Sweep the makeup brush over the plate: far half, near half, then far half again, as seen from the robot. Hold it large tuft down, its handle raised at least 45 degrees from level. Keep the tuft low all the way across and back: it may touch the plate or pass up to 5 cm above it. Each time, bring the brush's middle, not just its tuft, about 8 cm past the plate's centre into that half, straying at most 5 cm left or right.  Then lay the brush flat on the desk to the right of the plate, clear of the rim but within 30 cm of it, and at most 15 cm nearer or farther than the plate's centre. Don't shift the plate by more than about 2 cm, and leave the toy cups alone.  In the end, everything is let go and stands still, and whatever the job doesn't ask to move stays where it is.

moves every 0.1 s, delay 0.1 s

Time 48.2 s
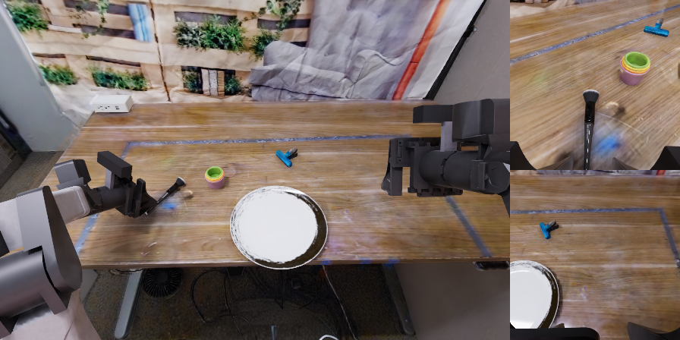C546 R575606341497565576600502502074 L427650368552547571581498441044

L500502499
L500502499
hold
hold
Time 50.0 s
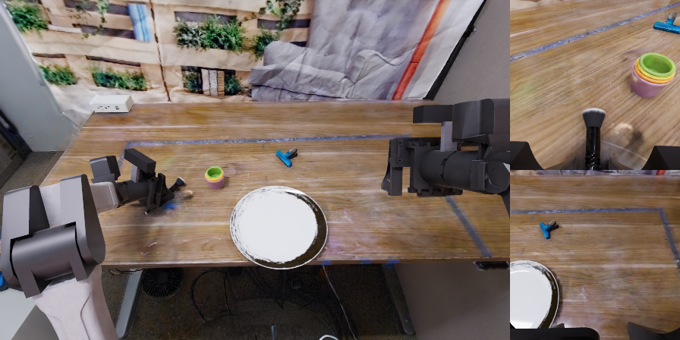C546 R575606341497565576600502502074 L435660381554547570580498440035

L502500504
L502500504
L501500503
L500500502
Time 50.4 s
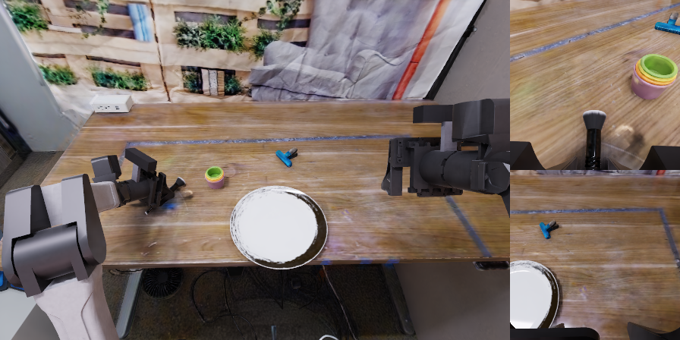C546 R575606341497565576600502502074 L435660382553547571581498441035

hold
hold
hold
hold
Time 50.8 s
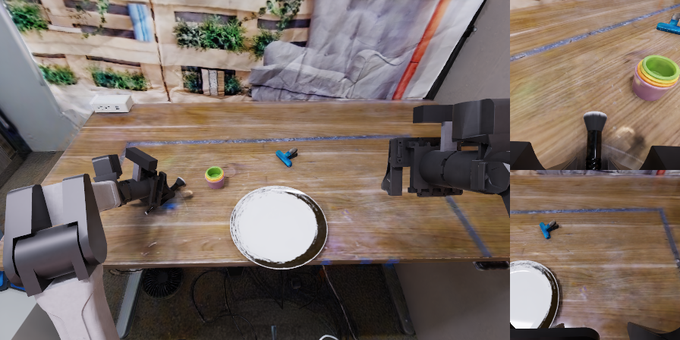C546 R575606341497565576600502502074 L435660382552547571581497442035

L500500501500500501466
L500500500500500500466
L501500500500501500481
L501500499500501500487
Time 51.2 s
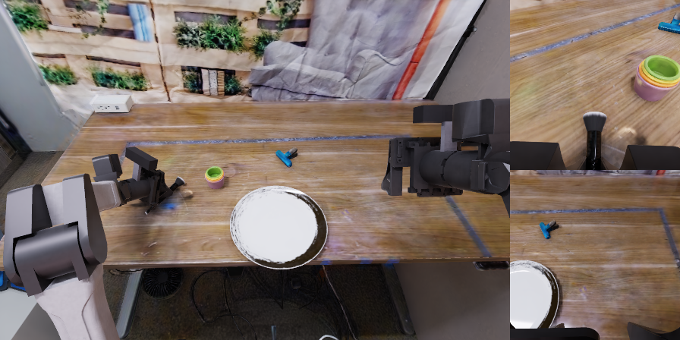C546 R575606341497565576600502502074 L435660383552548571581498442014

L501500499500501500487
L501500499500501500487
L500495498
L499490497
L500474493500501502490
L500459490501502503490
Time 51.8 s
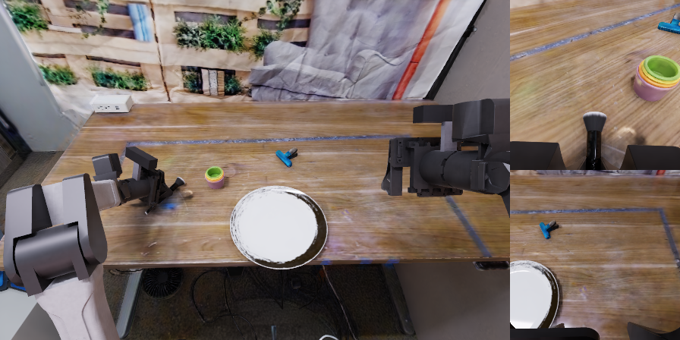C546 R575606341497565576600502502074 L435660382552549570581496442014

L509436487504506512490
L517414490509509520490
L532407497514515530490
L543412501517519536490
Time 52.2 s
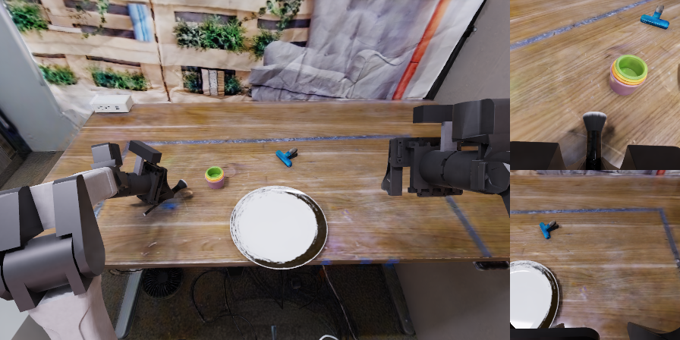C546 R575606341497565576600502502074 L441649374553559562578496437014

L547435501516521539490
L546455498513521541490
L542469498512520541490
L539472500513520541490
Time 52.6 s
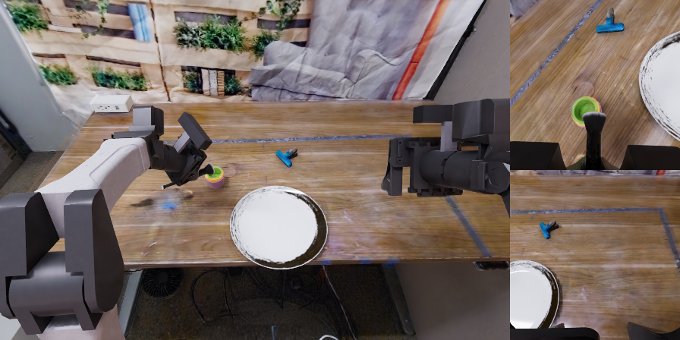C546 R575606341497565576600502502074 L462633374546570554553526420014

L539472502514522540490
L539474504515522540490
L539482506514523539490
L539493506512523539490
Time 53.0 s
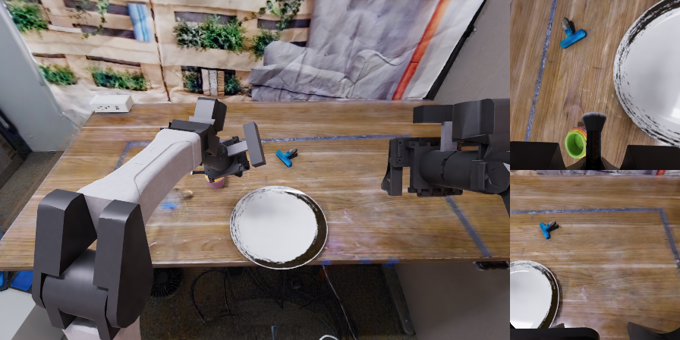C546 R575606341497565576600502502074 L482628373533580551515549414014

L539505506510523540490
L539510506509523540490
L539514507510524539490
L540515509511524538490
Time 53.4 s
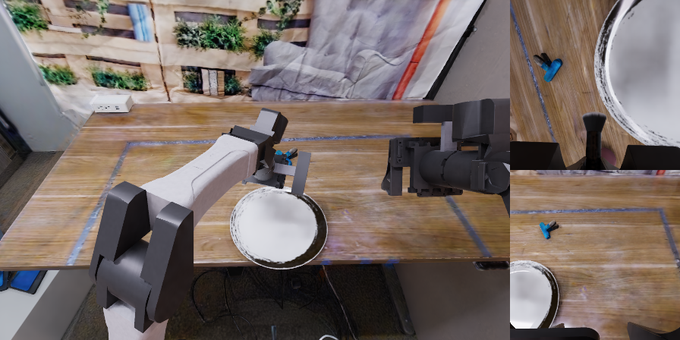C546 R575606341497565576600502502074 L501632373516585551471553421014

L531519511510520532490
L523521513509516527490
L508513511507510518490
L499505510506505511490
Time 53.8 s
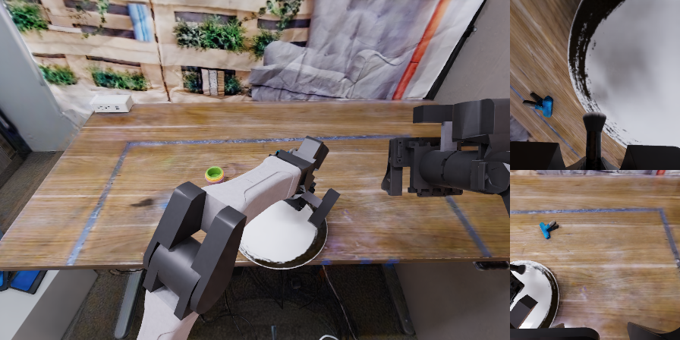C546 R575606341497565576600502502074 L514643374503584554439544434014

L495496508504502505490
L495498504502501504490
L495500502501501503490
L495500501
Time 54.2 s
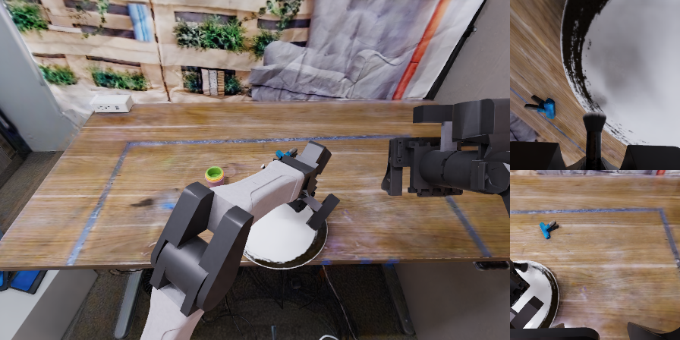C546 R575606341497565576600502502074 L514643376500582557434543438014

L496501501
L496501501
L495501501
L496502500
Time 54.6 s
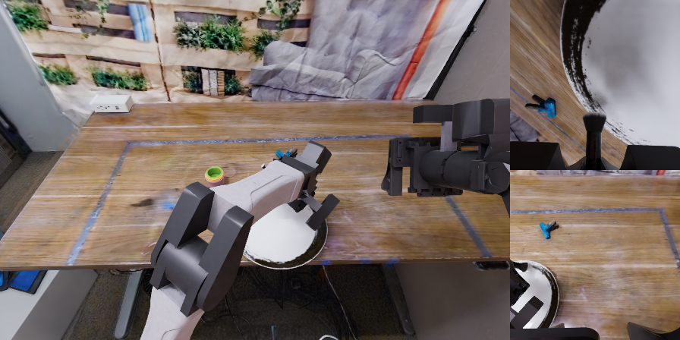C546 R575606341497565576600502502074 L514643376500582557434543439014

L496502499
L496503499
L497502499
hold
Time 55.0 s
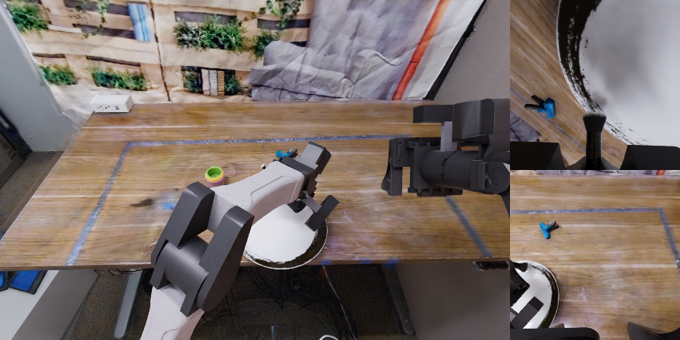C546 R575606341497565576600502502074 L514643376499582557433542439014

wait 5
L500493491
L500488482
L499484463
L504473447503499497490
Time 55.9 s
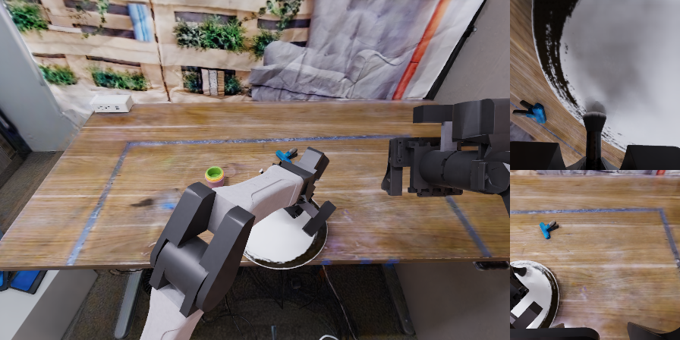C546 R575606341497565576600502502074 L512647372496584554431537438014

L509469432505499495490
L510472426506498494490
L505481427505497494490
L502488432504495494490
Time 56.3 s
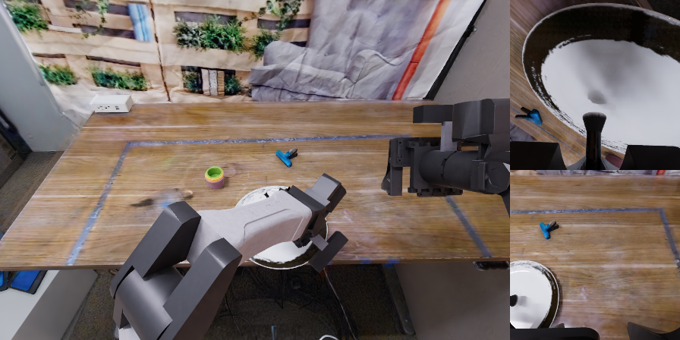C546 R575606341497565576600502502074 L514643349497584555429537440014

L500491450504495494490
L500492465504494494490
L498492492503494495490
L498492511503495496490
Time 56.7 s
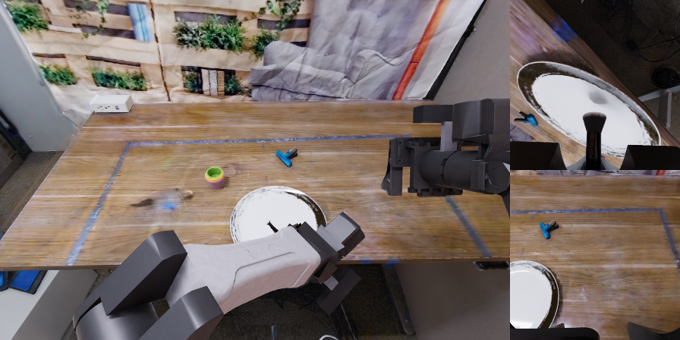C546 R575606341497565576600502502074 L514643333498583556429538440014

L499492536503497496490
L500493557502498496490
L502495577501499497490
L505496584
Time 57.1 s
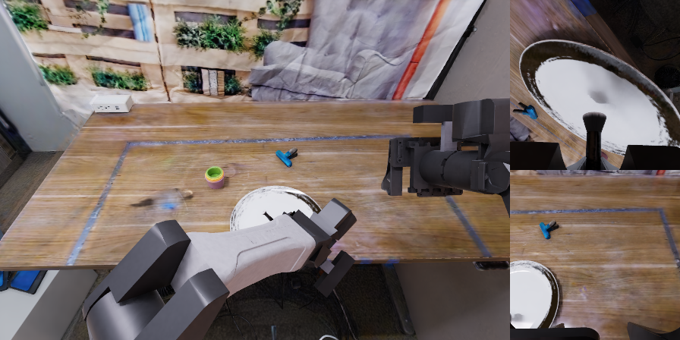C546 R575606341497565576600502502074 L512643343496581558434541438014

L508497581500504498490
L509497575500505498490
L508499555499505499490
L508500540498505499490
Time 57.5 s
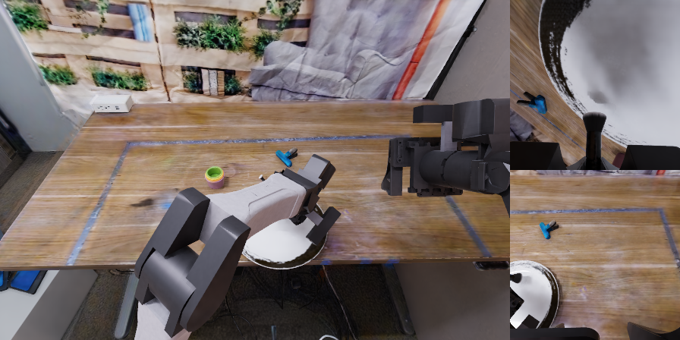C546 R575606341497565576600502502074 L512643369496581559435543437014

L509495522498503497490
L511488513499501495490
L514483509500497489490
L519482510501493483490
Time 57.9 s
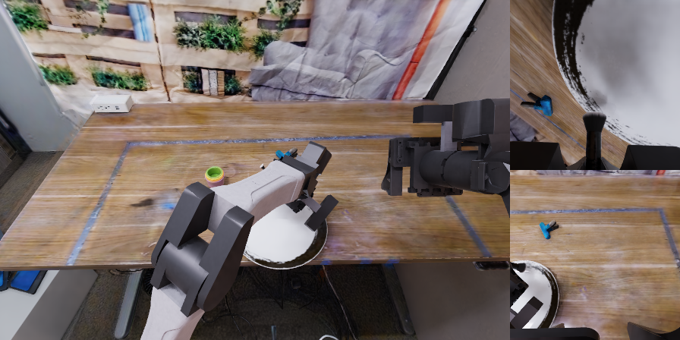C546 R575606341497565576600502502074 L513642376497582557434541438014

L526487510501488475490
L530494509499484470490
L536501507497481465490
L540504505495480461490
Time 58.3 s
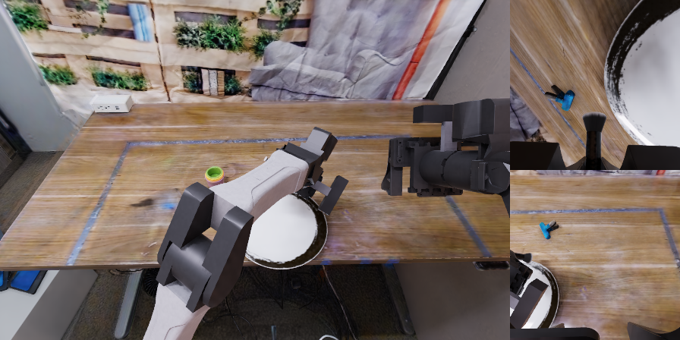C546 R575606341497565576600502502074 L519637380507579560451556433014

L544507503493479459490
L550507502492479457490
L555508500491480456490
L557509497489481456490
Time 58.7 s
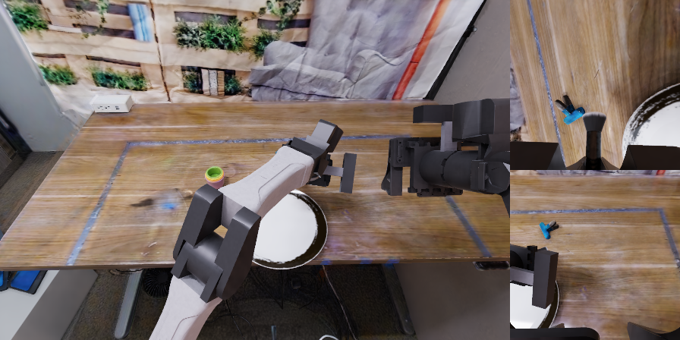C546 R575606341497565576600502502074 L529639383523576561489564424014

L558510494486482457490
L559510493484483457490
L560510492483484457490
L561510490481485457490
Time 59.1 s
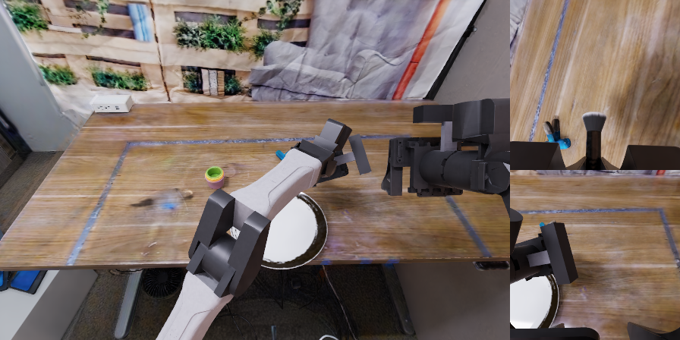C546 R575606341497565576600502502074 L543642383539569561529554421014

L561511487479486458490
L561511485477487458490
L560514482475489459490
L559516480473491460490
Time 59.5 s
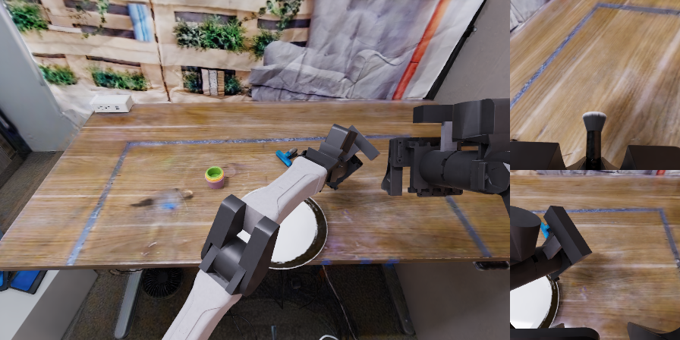C546 R575606341497565576600502502074 L559646382555559559557524422014

L553522479474493464490
L548527478475495468490
L534530479479497478490
L522536480482499487490
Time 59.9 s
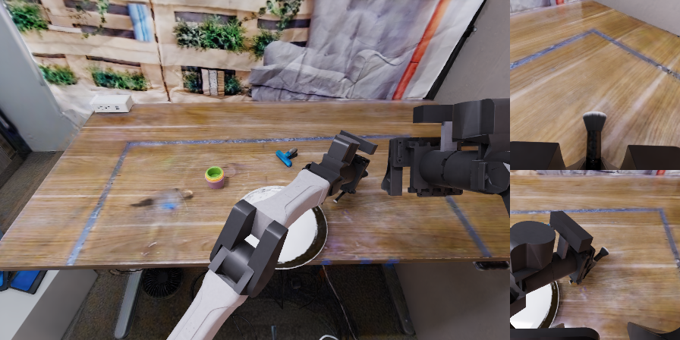C546 R575606341497565576600502502074 L573651380569546556567488426014

L513535483486501493490
L509529487490501496490
L507519489493502498490
L506512491495502498490
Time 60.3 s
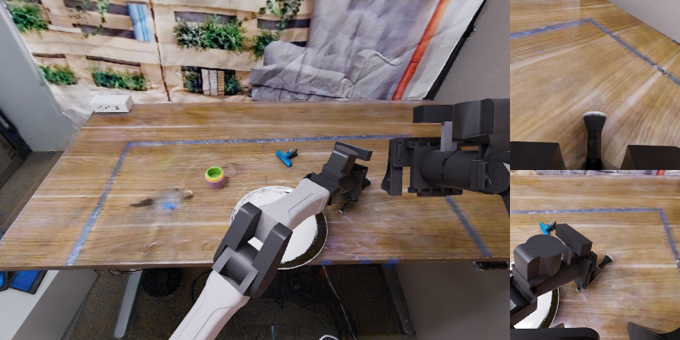C546 R575606341497565576600502502074 L576658378572546552567476430014

L506510492496502498490
L506510492496502498490
L506510492496502499490
L506510492496502499490
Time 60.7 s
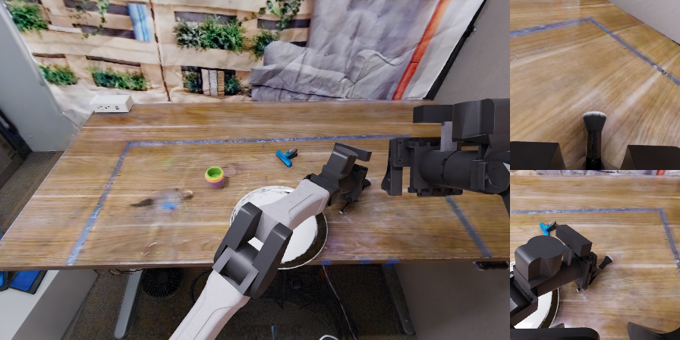C546 R575606341497565576600502502074 L576658378572546552567475430014

L505509493496502499490
L504506494
L504504495
L503505496
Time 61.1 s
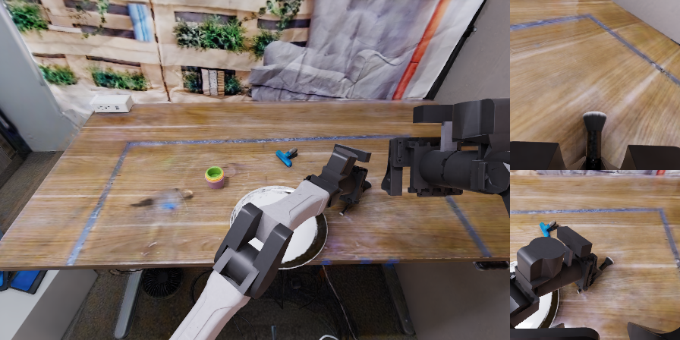C546 R575606341497565576600502502074 L577659377573546551566473430014

L503504496
L503504497
L502504497
L501504498
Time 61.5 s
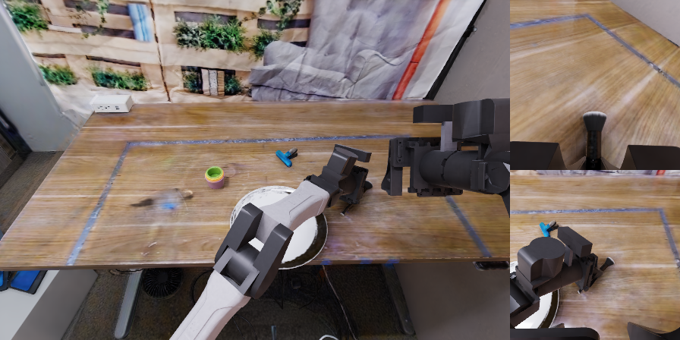C546 R575606341497565576600502502074 L578659376574546550565472430014

L500504498
L500504498
L500504498500500501518
L500504498500500501518
L498499497500500501523
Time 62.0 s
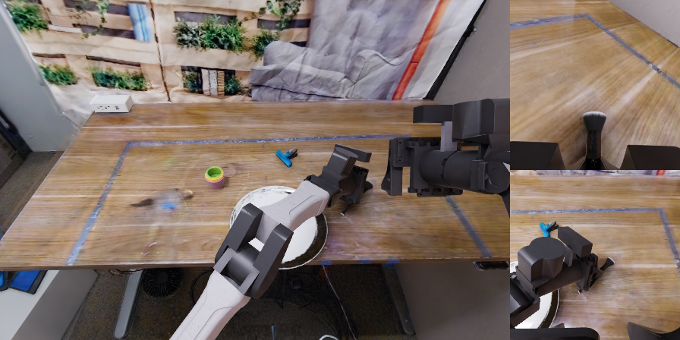C546 R575606341497565576600502502074 L578659376575545549564471429024

L492497501500498502505
L483481498500497503508
L476464495500497503506
L470446492501496502517
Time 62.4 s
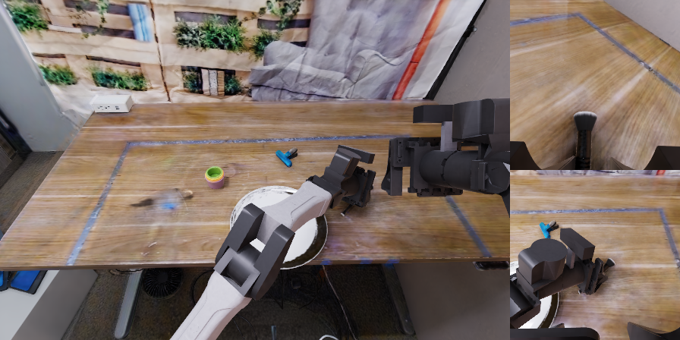C546 R575606341497565576600502502074 L579658373575547546563470428041

L468429495503496500514
L472423500506496498524
L478421506509497496516
L483441509509497495508
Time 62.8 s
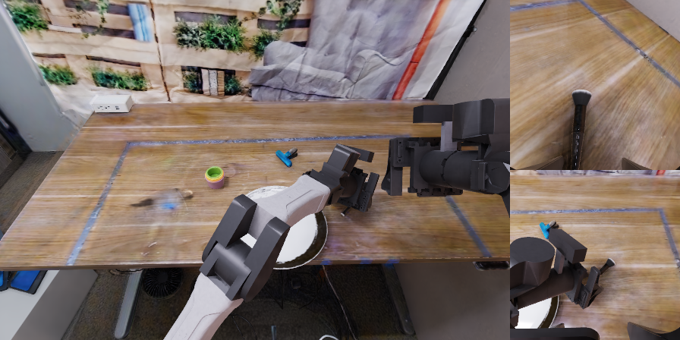C546 R575606341497565576600502502074 L573652366573553543564469430071

L484465510508497496500
L485476511507497497500
L485475512506497498500
L488465515508497497500
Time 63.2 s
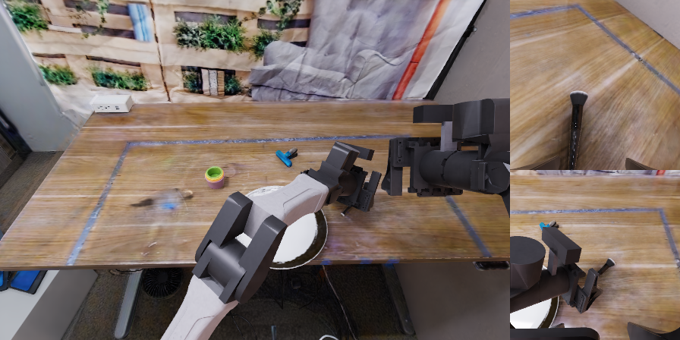C546 R575606341497565576600502502074 L572651365573552543564469429074

L489462516508497496500
L488462516508497496500
L488462516508497496500
L489464514507497497500
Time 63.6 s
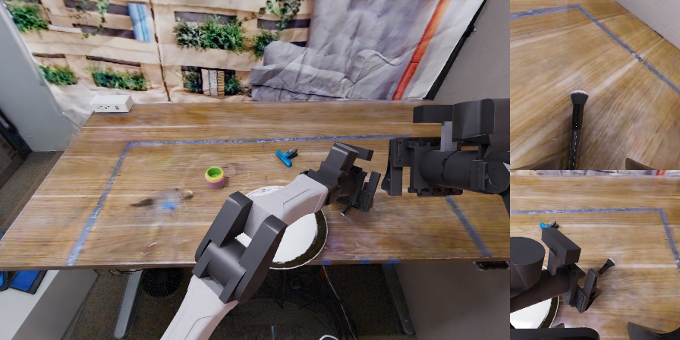C546 R575606341497565576600502502074 L571650365573552544564469429074

L492466511507497497500
L496473506506498498500
L499486502503499499500
hold
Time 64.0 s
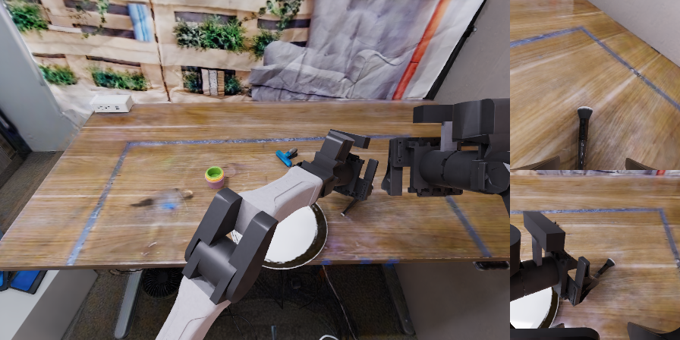C546 R575606341497565576600502502074 L569640369574546548564471429074

L500509499
L500510499
L500510499
L500509499
L501508499
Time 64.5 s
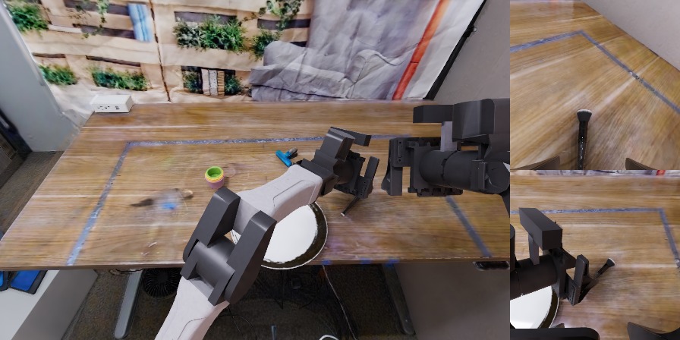C546 R575606341497565576600502502074 L569639369574546549564472429074

L501507499
L501507499
L501507499
L501507499
L500506500
L500506500
L500506500
L501506500
L500504500
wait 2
